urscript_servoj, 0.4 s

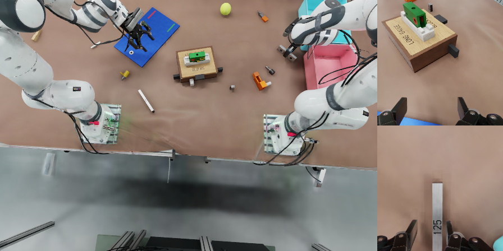R joints -14 11 9 -146 -5 157 -49, 456 -553 36, 0 2 -100, 75 -66 -1, 42. L joints 7 9 -23 -137 -51 127 135, 394 258 126, -27 -62 -73, -92 39 0, 73. Camera -246 9 1035, 22 1 -98, 6 -100 0
servoj([-0.2440, 0.1960, 0.1538, -2.5416, -0.0811, 2.7456, -0.8592]) # right
rq_move(128) # right
servoj([0.1221, 0.1560, -0.4089, -2.3958, -0.8871, 2.2247, 2.3489]) # left
rq_move(35) # left

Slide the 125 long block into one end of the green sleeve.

servoj([-0.2338, 0.2366, 0.1424, -2.5128, -0.1391, 2.7588, -0.8087]) # right
rq_move(130) # right
rq_move(33) # left
